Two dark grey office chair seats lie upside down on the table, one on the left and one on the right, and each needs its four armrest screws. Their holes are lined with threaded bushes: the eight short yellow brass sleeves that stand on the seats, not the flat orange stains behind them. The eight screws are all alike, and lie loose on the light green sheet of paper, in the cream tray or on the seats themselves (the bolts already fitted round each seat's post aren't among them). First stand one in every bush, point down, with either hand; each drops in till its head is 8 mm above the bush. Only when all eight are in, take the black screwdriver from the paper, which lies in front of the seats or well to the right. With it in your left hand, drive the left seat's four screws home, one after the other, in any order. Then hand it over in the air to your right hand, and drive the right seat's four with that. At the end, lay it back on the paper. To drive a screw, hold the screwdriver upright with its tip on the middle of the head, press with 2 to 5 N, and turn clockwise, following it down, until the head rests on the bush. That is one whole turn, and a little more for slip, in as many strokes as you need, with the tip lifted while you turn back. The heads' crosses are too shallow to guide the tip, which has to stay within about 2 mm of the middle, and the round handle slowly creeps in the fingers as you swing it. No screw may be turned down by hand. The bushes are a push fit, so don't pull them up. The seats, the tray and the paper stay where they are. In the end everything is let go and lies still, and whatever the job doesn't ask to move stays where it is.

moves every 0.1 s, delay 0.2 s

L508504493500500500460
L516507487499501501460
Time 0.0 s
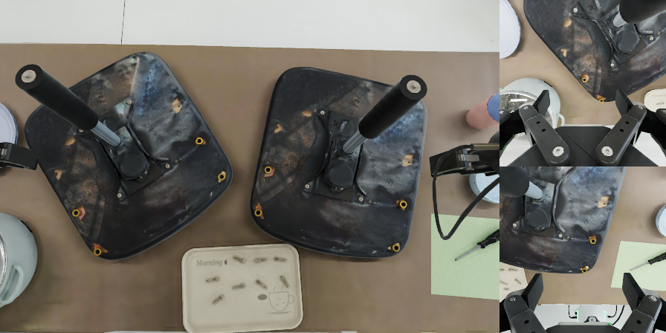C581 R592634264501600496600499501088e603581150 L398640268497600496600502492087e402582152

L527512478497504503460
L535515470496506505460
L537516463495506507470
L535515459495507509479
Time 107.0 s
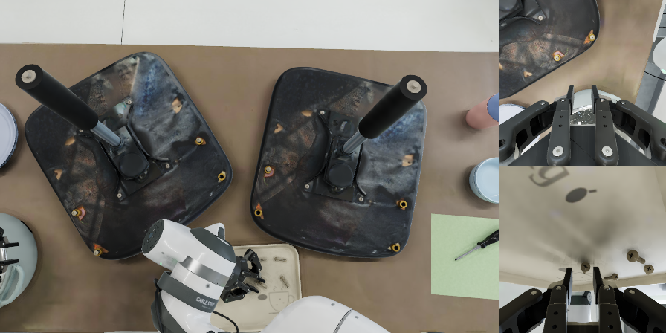C581 R511714202559570460556500583026e563611180 L394652229501600501506501400026e403584109

R500502500
hold
hold
R500502500500500500474
R500502500500500500474
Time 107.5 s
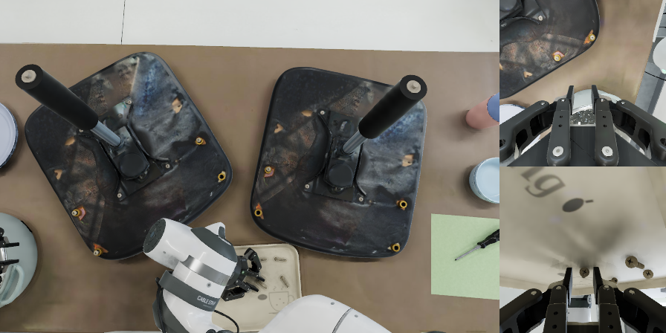C581 R511715202558571460556500583026e563611181 L394652229501600501506501400026e403584109

R500502500500500500475
R500500500500500500490
R500499500500500500491
R500499500500500500491
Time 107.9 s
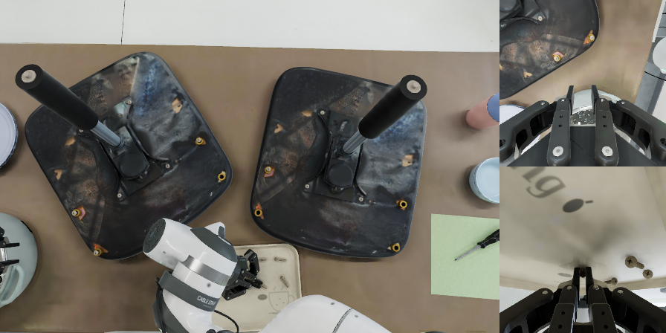C581 R511715202558571460556500583009e563611180 L394652228501600500505500400026e403584109

R500487501500500500491
R500476502
R497455510500500502491
R495434518499499504491
R492425528497497511491
R489426534495494518491
R488439534494493523491
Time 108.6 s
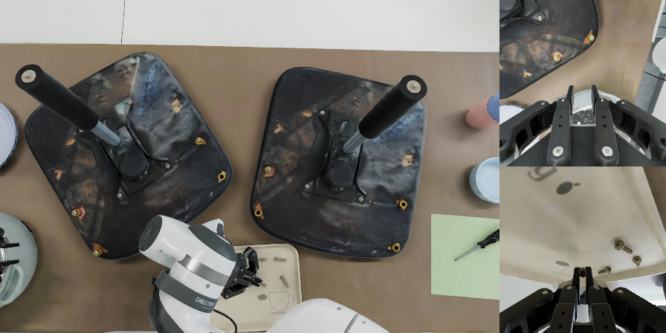C581 R509707206557573462556500583009e564609179 L394652228501600500505500400026e403584109

R489451531493492525491
R487463528493491526491
R486471527494490527491
R485475525495490528491
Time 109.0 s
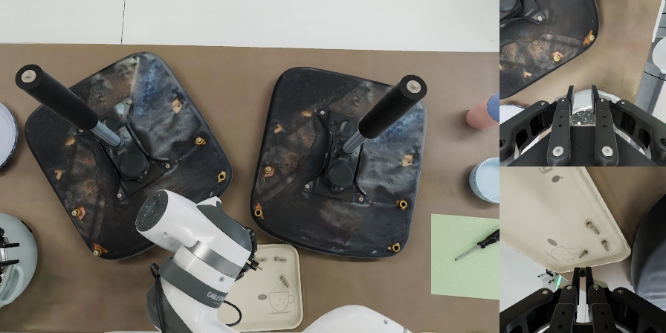C581 R507692219543583465548512587009e570604178 L394652228501600500505500400026e403584109

R485477524496490528491
R487479522497489527491
R489480520498489527491
R490482519499488527491
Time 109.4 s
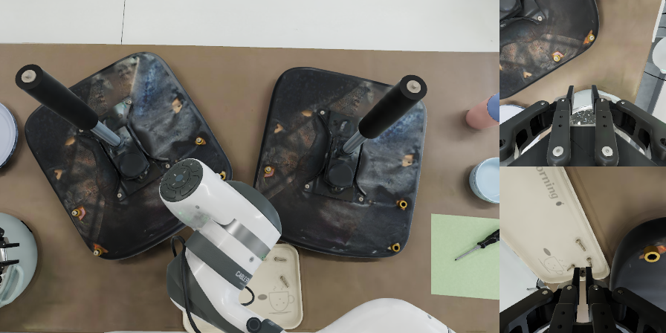C581 R502687230523591466535525590009e576601179 L394652228501600500505500400026e403584109

R490483519500488527491
R491485519501488526491
R491485519501488526491
R490487519502488526491
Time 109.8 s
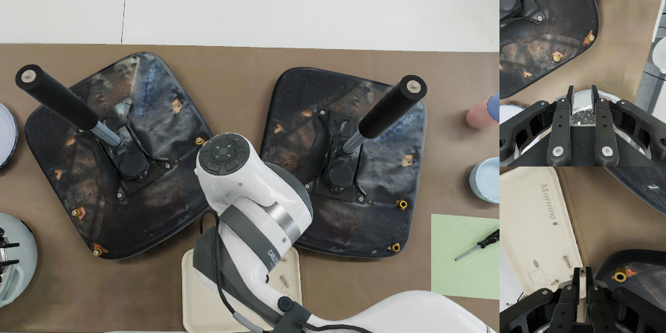C581 R498685240502595469517530594009e582599179 L394652228501600500505500400026e403584109

R489487519503488526491
R489488520504488526491
R489488520505488526491
R488489520506489526491
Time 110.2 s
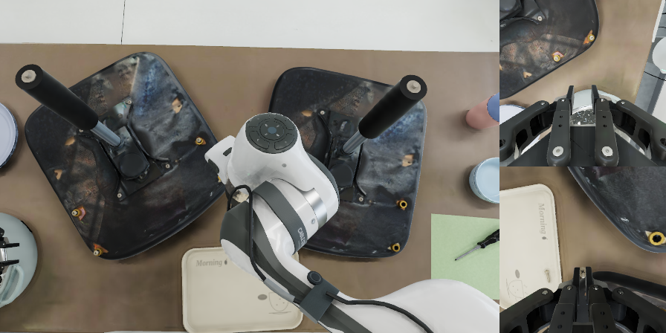C581 R496684250481594472499528596009e587598180 L394652228501600500505500400026e403584109

R487490521507489526491
R485493523507489526491
R484495525507489527491
R483497525507490525491
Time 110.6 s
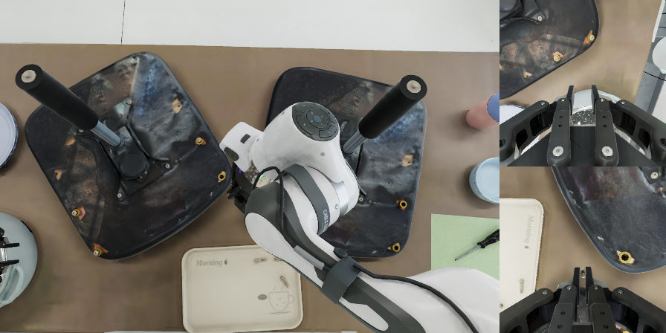C581 R493683259461589477483518597009e592598182 L394652228501600500505500400026e403584109

R482498524506491523491
R483500520504493518491
R483500516502495514491
R484496511501496510491
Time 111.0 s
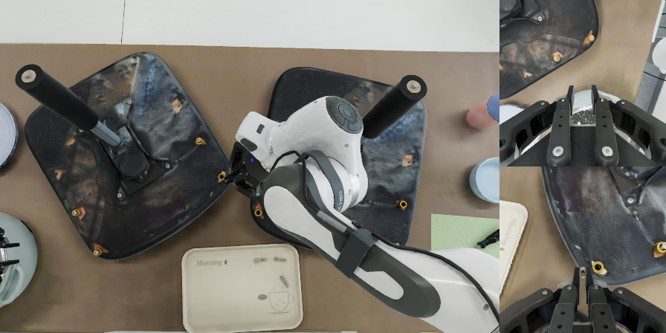C581 R492685267446582481472504596009e595600185 L394652228501600500505500400026e403584109

R485494507500497509491
R486493504499498507491
R488494503499498507491
R489495502499498506491
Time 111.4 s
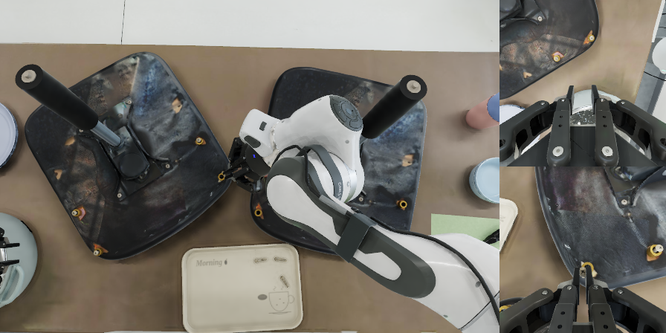C581 R490689270442579481470501595009e596603189 L394652228501600500505500400026e403584109

R489496502499499506491
R489496501498499506491
R489496501499499506491
R489495500499498505491
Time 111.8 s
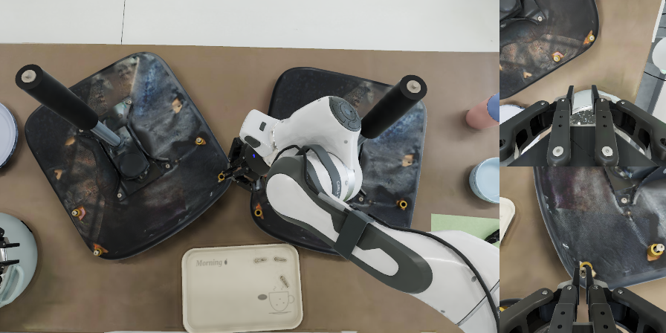C581 R490691270442579481470500595009e596604190 L394652228501600500505500400026e403584109

R489494500499498505491
R490493500499498505491
R490492500499498505491
R490491500499499505491
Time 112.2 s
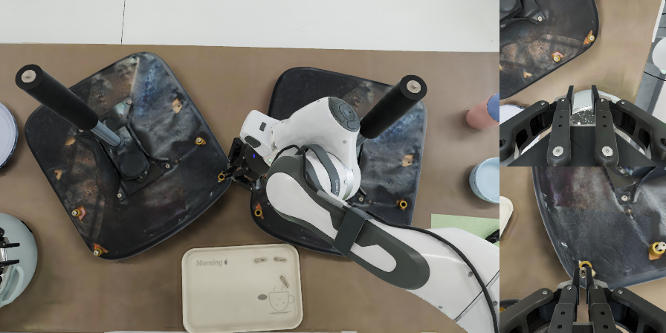C581 R490693271441579481470501595009e597605191 L394652228501600500505500400026e403584109

R490490500499499505491
R490490500499499505491
R490490500499499505491
R491491500499499504491
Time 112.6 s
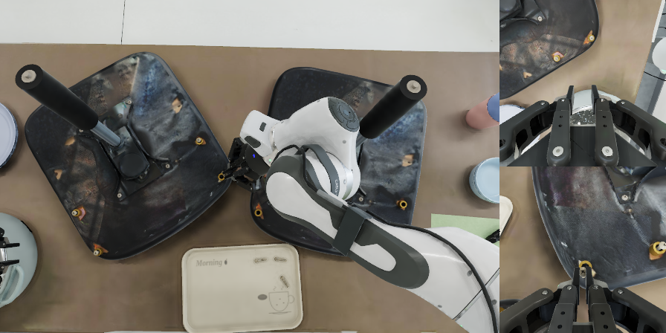C581 R490693270441578481470501595009e597605191 L394652228501600500505500400026e403584109

R494493502499499503491
R496495502
R498498501
hold
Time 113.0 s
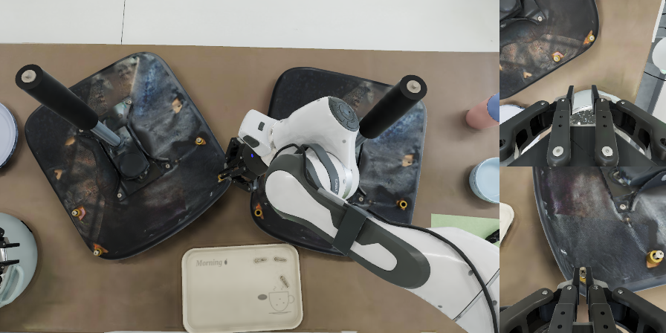C581 R488691270439577480469500595009e596606191 L394652228501600500505500400026e403584109

R501500498
R501499498
R501499498
R501499499
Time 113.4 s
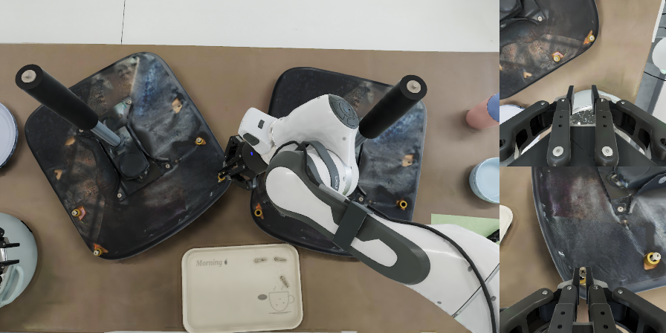C581 R487691271438576480469500595009e596606192 L394652228501600500505500400026e403584109

hold
hold
hold
R500501499
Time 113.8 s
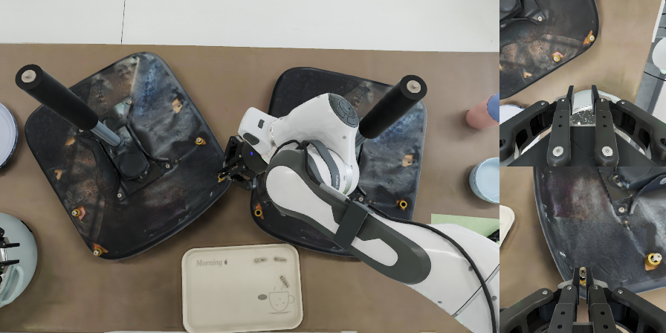C581 R487691271438576479469501595009e596606192 L394652228501600500505500400026e403584109

R499501499
R499503499
R499505499
R499505499
R499506499
R499506499
R499506499
R499506499
R499505499
R500505500
R500504500
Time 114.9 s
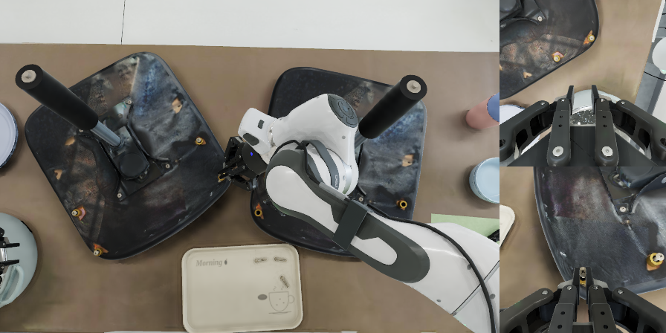C581 R487691270438575478468501595009e596607192 L394652228501600500505500400026e403584109

R500504501
R500504501
R501504501
R501504501
R501504501
R501503501
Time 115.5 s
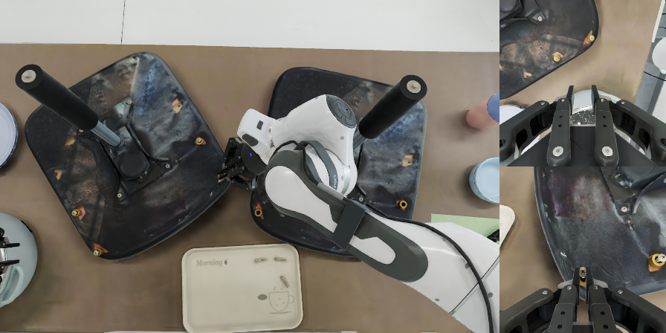C581 R487692270438575478468501595009e596607192 L394652228501600500505500400026e403584109

R501503501
R501502500
R501502500
R501503500
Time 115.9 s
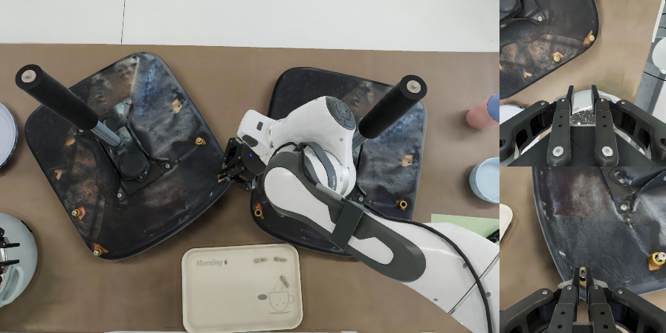C581 R487693270438576479469501595009e596607192 L394652228501600500505500400026e403584109

R501504500
R501505500
R500506500
R500506500
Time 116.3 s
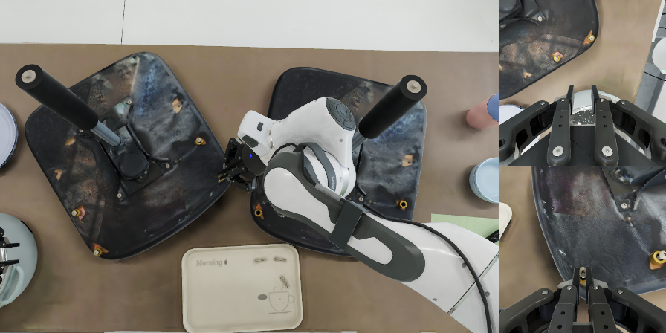C581 R487694270438576479469501595009e596607192 L394652228501600500505500400026e403584109

R500505500
R500503501
hold
hold
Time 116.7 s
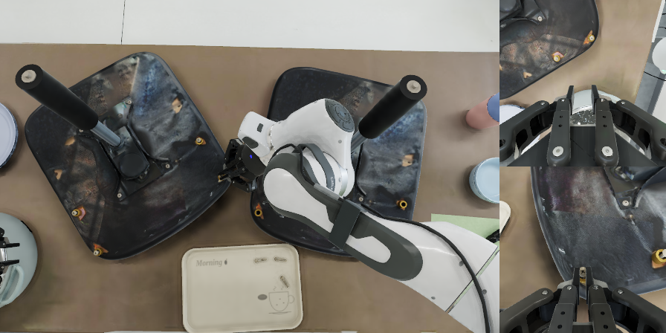C581 R487695270438576479469501595009e596608193 L394652228501600500505500400026e403584109

hold
hold
R500500500501500500518
R500500501501500500518
R500500500500500500518
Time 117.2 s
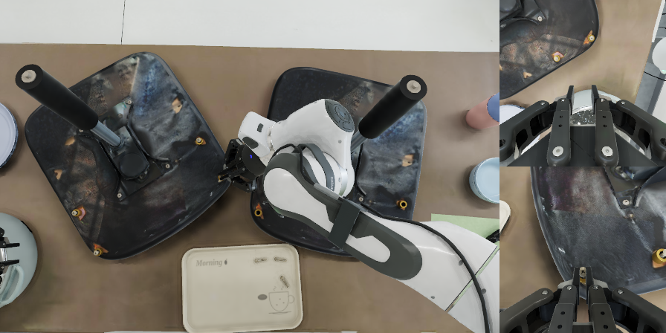C581 R487695270438576479469500595009e596608193 L394652228501600500505500400026e403584109

R500500499500500500508
hold
hold
hold
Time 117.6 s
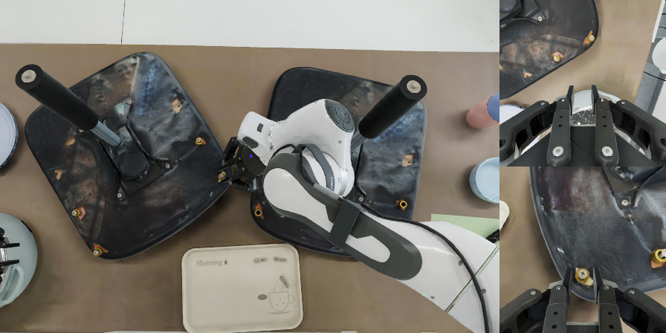C581 R487695270438576480469500595027e596607193 L394652228501600500505500400026e403584109

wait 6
R502491494500500499500
R505482489500500497500
R510477479501501490500
R516474469502502482500
R521477462502503475500
R522480460503503471500
R524484463503504470500
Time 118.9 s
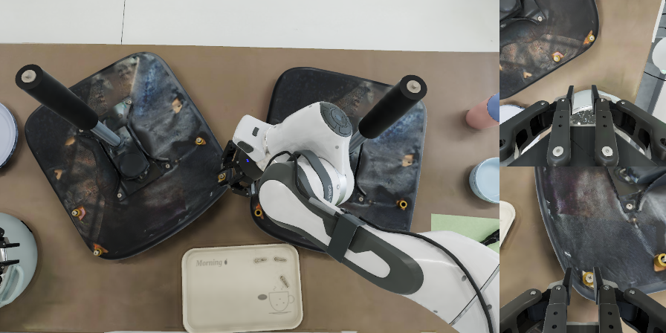C581 R487692267444580481469501595027e595604189 L394652228501600500505500400026e403584109

R525488466504505470500
R525491469504505471500
R525493471504505472500
R525494472504505472500
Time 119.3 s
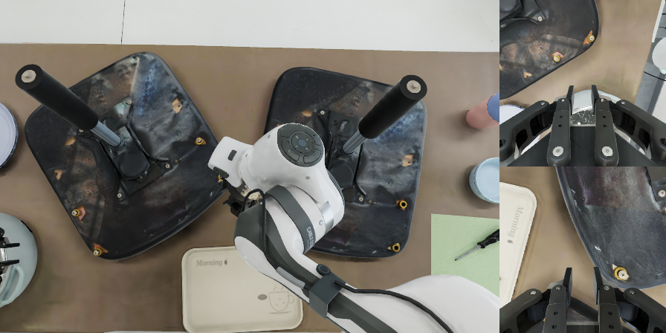C581 R490688256468593485471505596027e590597179 L394652228501600500505500400026e403584109

R524494473504506472500
R523493474505506472500
R521492476505506473500
R520491477506506473500
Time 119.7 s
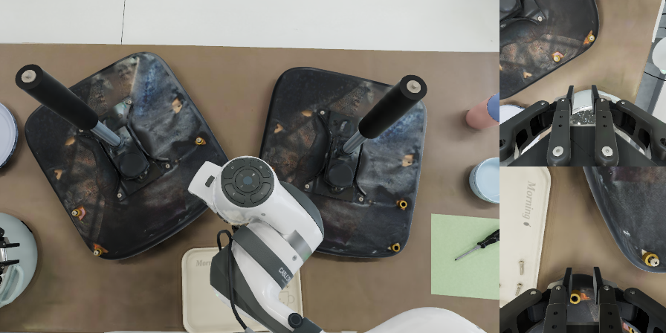C581 R495688247494599490476508597027e585594174 L394652228501600500505500400026e403584109

R520492478506506473500
R519494478507506473500
R517496478507506473500
R515501478507506473500
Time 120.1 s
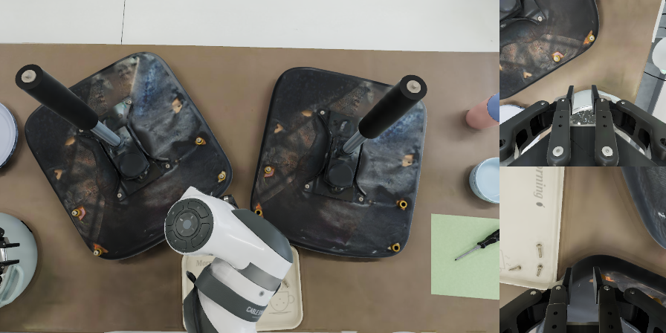C581 R499688238520598495481508598027e579594171 L394652228501600500505500400026e403584109

R514504479507506474500
R513509479507506474500
R513512478507506474500
R513520477507505476500
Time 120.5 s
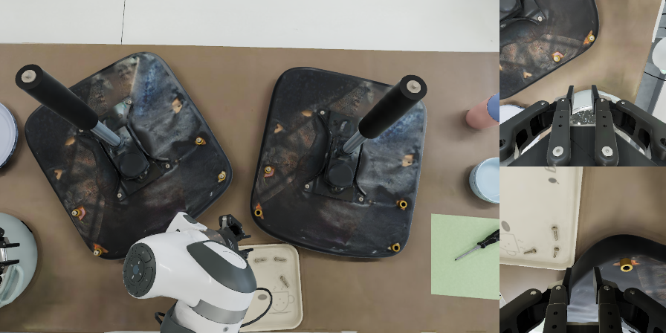C581 R504689229545589502485505599027e573596170 L394652228501600500505500400026e403584109

R512524478506505478500
R512524481505504482500
R510522488504504487500
R508518494503504492500
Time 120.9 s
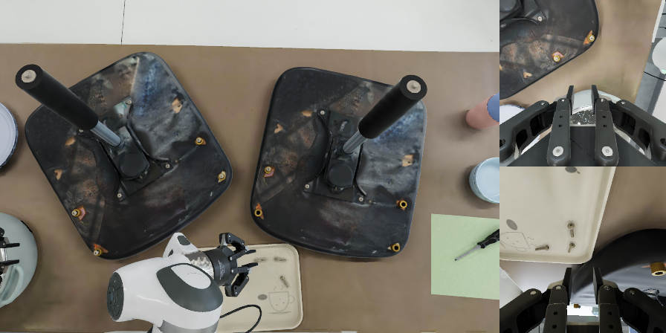C581 R507697220563577505488503599027e565601170 L394652228501600500505500400026e403584109

R508514498503503495500
R508510500502503496500
R507505501503502497500
R506505501503502497500
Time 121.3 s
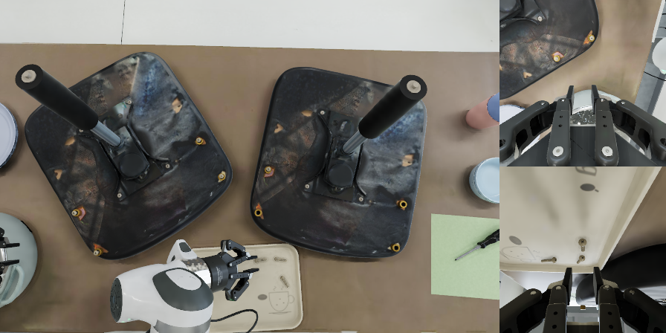C581 R508704217569573505490502599027e561605172 L394652228501600500505500400026e403584109

R505505501503502498500
R504507502503501498500
R503508502503501498500
R503507502502501498500
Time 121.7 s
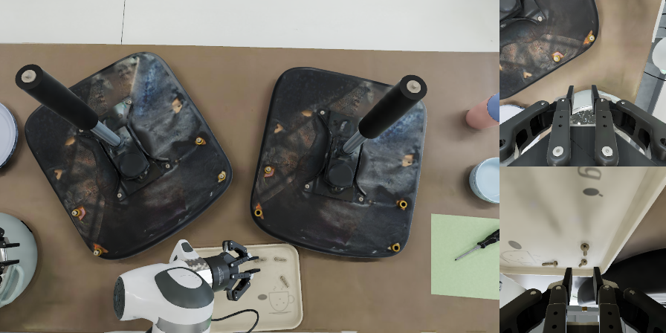C581 R509707216569572505491502600027e560606173 L394652228501600500505500400026e403584109

R503506503502501498500
R503506503503501499500
R503503504503501499500
R504501503503502499500
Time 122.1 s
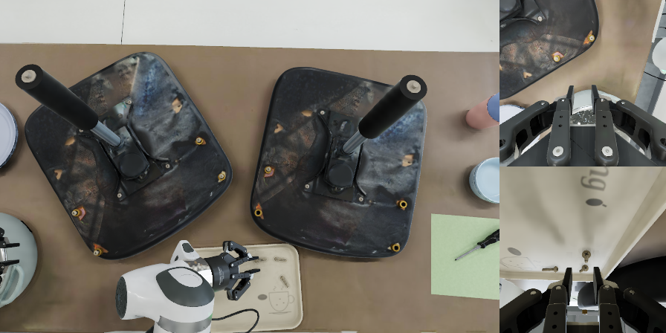C581 R509709216569572505490503600027e560607173 L394652228501600500505500400026e403584109

R504499503503502498500
R504499503503502498500
R504499503502501498500
R504499503502501498500
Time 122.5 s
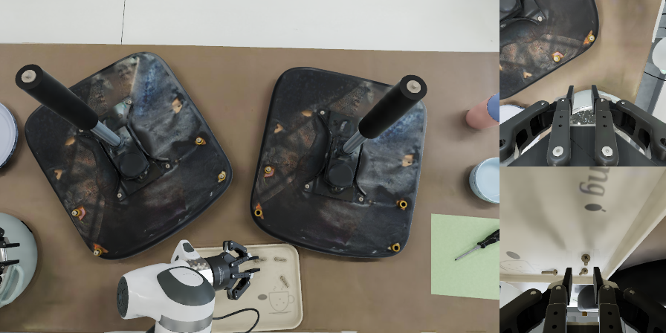C581 R509710216569572505491502600027e560607173 L394652228501600500505500400026e403584109

R503498503
R502498502
R501498501
R501498500
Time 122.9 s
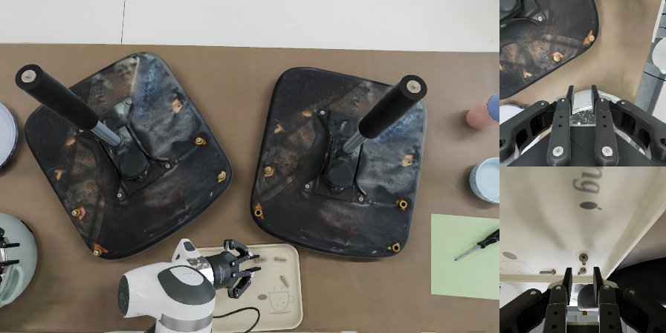C581 R510710217570571505491501600027e560607173 L394652228501600500505500400026e403584109

R501498500
R501498500
hold
hold
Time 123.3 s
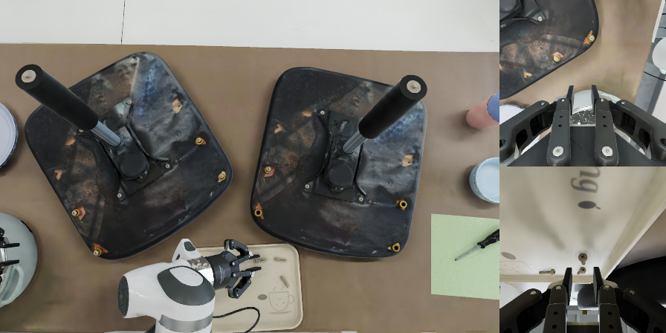C581 R510710217570571506491500600027e559607173 L394652228501600500505500400026e403584109

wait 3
R499502500
R499506500
R499508500
R498511500
R498512500
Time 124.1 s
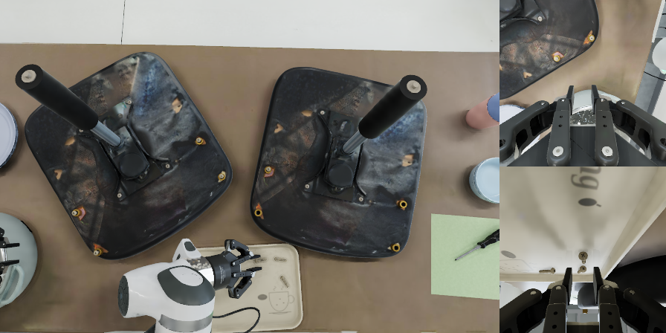C581 R510710217571571506492501600027e559607173 L394652228501600500505500400026e403584109

R498512500
R497512501
R496511501
R496510501
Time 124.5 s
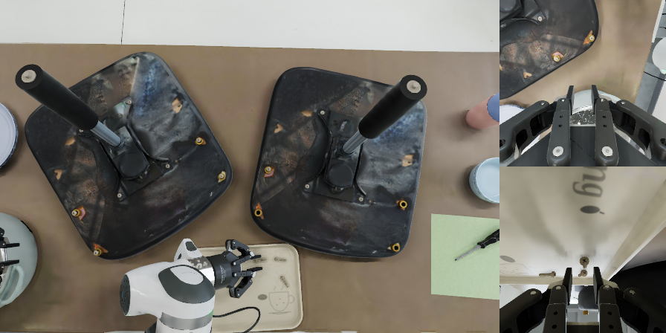C581 R511712217571570505492501600027e559608174 L394652228501600500505500400026e403584109

R495509502
R495507502
R495507502
R495506502
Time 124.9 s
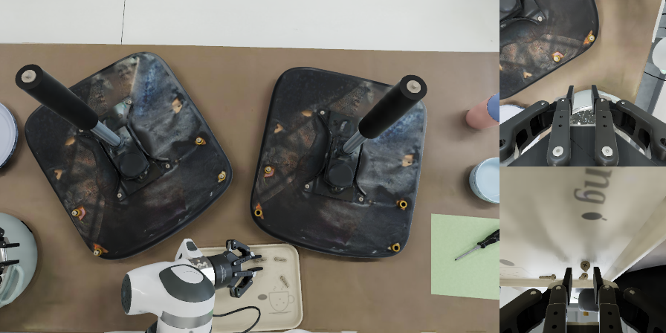C581 R511713216572569505492501600027e559609174 L394652228501600500505500400026e403584109

R495506502
R496505502
R498504501
R499502500
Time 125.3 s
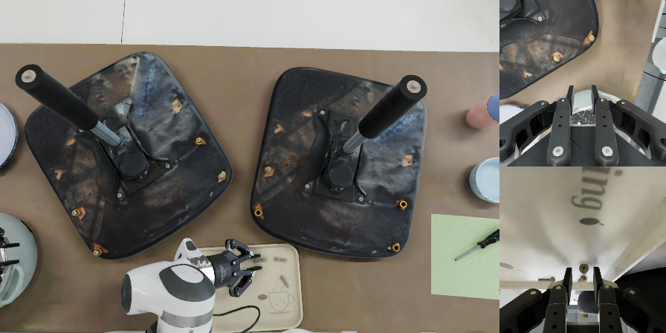C581 R510714217571570505492501600027e558609174 L394652228501600500505500400026e403584109

hold
hold
hold
R500499500500500500474
R500499500500500500474
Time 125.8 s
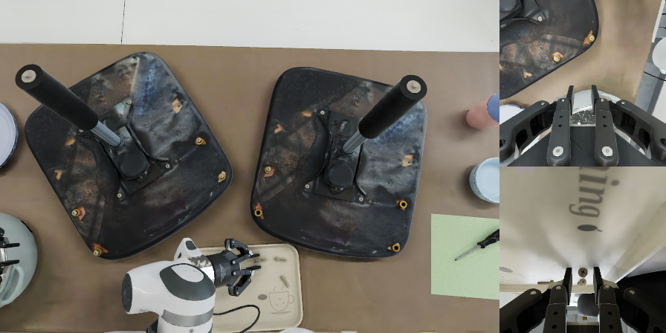C581 R510715217571571505492501600027e558609174 L394652228501600500505500400026e403584109

R500499500500500500475
R500499499500500500490
R500499499500500500491
R500499499500500500491
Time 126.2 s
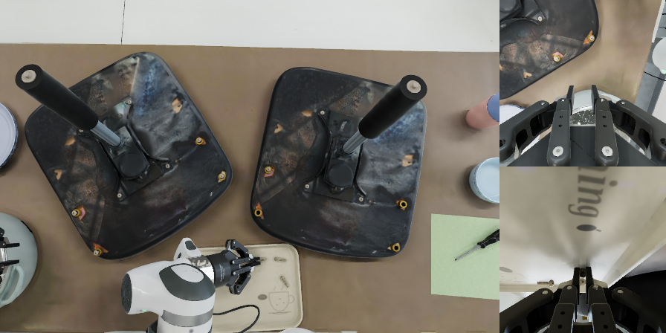C581 R510715217571571506491501600009e558609174 L394652228501600500505500400026e403584109

R501488500500500500491
R501476501
R502455505499500502491
R504435507497499503491
R505428510493498510491
R507431512489497516491
